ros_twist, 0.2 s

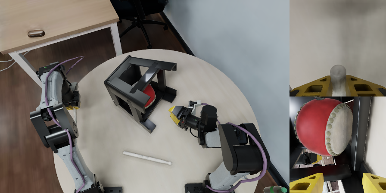R 333 -104 85, 57 78 -26, -15 -21 -96, 40. L 379 358 97, -11 -1 -99, 11 -99 0, 13. Camera -34 17 889, 50 0 -87, -4 -100 -2

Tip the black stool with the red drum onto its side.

right_twist: {linear: {x: 0.000, y: 0.000, z: 0.000}, angular: {x: 0.00, y: 0.00, z: 0.00}}
right_gripper: {position: 0.039}
left_twist: {linear: {x: 0.048, y: -0.107, z: 0.210}, angular: {x: -0.04, y: -0.67, z: -0.30}}
left_gripper: {position: 0.005}
